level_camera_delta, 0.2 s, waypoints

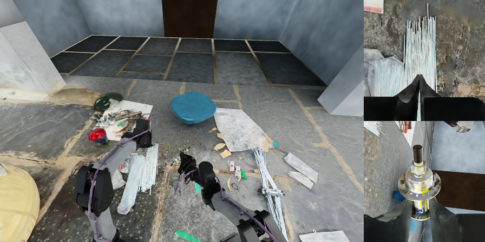R -5 669 402, -75 15 65, -10 -99 12, 23. L -207 730 524, -1 77 63, 100 -1 3, 0. Camera 876, 0 71 70, 100 0 0

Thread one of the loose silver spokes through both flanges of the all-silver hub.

R508487497504503503477 L501519500499499503500
